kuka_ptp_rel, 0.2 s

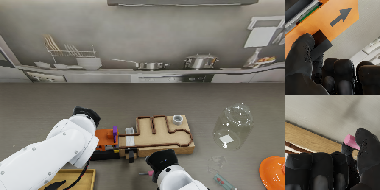R joints -87 -63 44 -105 -85 23 30, 398 -50 45, 2 28 -96, -100 5 0, 12, tips -14 -136 174, -16 -165 171, -13 -137 112, 2 -131 102, 13 -132 90. L joints 63 -56 -39 -99 85 24 -55, 500 168 99, 1 -1 -100, 99 14 1, 13, tips 7 135 180, 2 165 177, 2 139 117, 13 138 107, 27 128 86. Camera 73 -8 682, 73 0 -68, 1 -100 1

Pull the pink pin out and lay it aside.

R: PTP_REL {A1 -1.27, A2 0.58, A3 0.00, A4 0.26, A5 0.05, A6 0.37, A7 -1.68}
R: GRIP(0.0)
L: GRIP(0.0)
